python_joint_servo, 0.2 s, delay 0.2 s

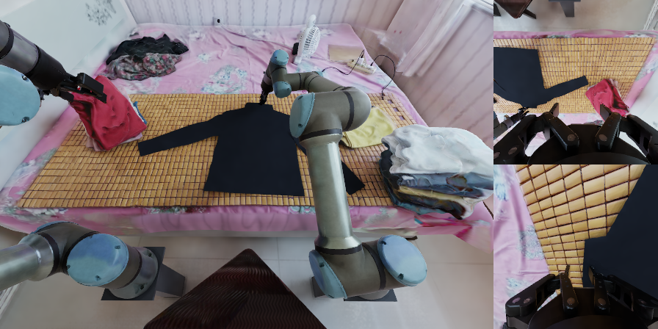R joints 98 -30 50 -130 -81 -71, 886 -78 34, 31 20 -93, -94 19 -27, 44. L joints 73 -127 112 -102 -83 -14, 367 442 415, 47 -1 -88, 1 100 0, 88. Camera -112 1 759, 59 1 -81, 0 -100 0
right.servo_j([1.712, -0.531, 0.866, -2.263, -1.415, -1.232])
right.gripper.move(0.044)
left.servo_j([1.274, -2.218, 1.954, -1.789, -1.449, -0.242])
left.gripper.move(0.088)

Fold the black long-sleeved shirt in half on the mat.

right.servo_j([1.716, -0.532, 0.876, -2.274, -1.416, -1.228])
